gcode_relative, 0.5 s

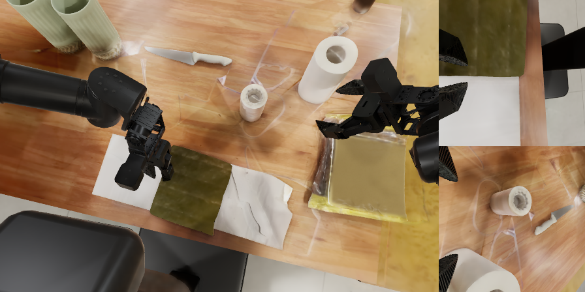R 494 -324 180, 25 59 -77, 92 -39 0, 95. L 243 70 49, -35 2 -94, 7 100 -1, 25. Camera 184 -157 853, 22 9 -97, 22 -97 -4

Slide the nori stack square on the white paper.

T1 G91 G1 X0.0 Y0.0 Z0.0 A0.0 B0.0 C0.0 S94.3
T2 G91 G1 X19.4 Y85.4 Z51.1 A0.0 B-0.1 C0.1 S26.2
